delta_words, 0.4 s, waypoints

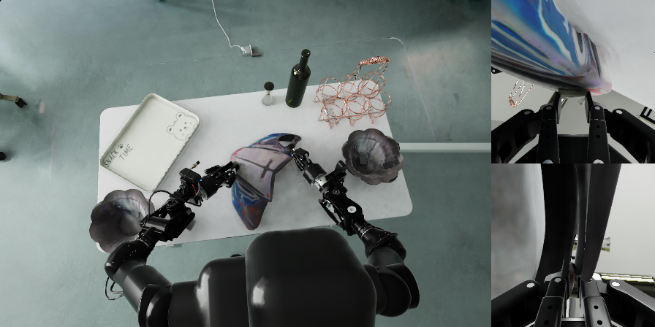R 165 1101 419, -53 20 82, -7 -98 19, 10. L -58 1085 341, 68 32 66, -71 52 48, 33. Camera 1166, -1 95 31, 100 1 0

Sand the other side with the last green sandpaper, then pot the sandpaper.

R right 1 down 9 near 4 tipnear 1 tipright 1 close 10 L right 15 up 9 near 10 tipaway 3 cw 3 tipleft 8 close 33
